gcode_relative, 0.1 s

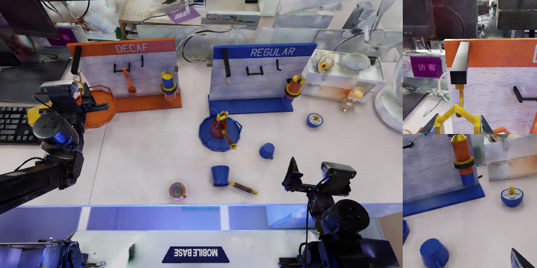R 240 -305 125, 98 -1 -20, -5 -98 -20, 87. L 422 320 205, 99 13 2, 13 -99 0, 33. Camera 0 -5 716, 48 -2 -88, 1 -100 2

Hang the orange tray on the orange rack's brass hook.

T2 G91 G1 X2.7 Y0.1 Z-0.2 A0.0 B0.0 C0.0 S18.3
